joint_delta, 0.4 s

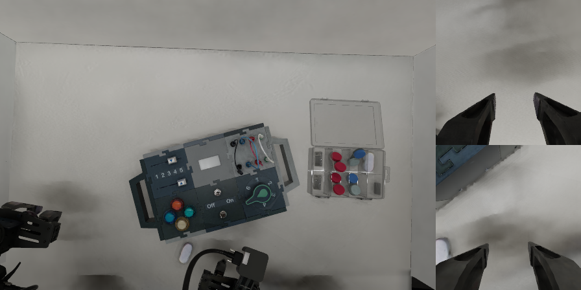R joints 65 9 42 -10 40 93, 141 -42 77, 8 -5 -100, -34 -94 2, 47. L joints 16 4 41 0 45 -150, 280 379 113, 0 1 -100, 26 97 1, 39. Camera 420 9 631, 3 -2 -100, 1 -100 2

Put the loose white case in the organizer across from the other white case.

R599588401422537662500 L500500500500500500501
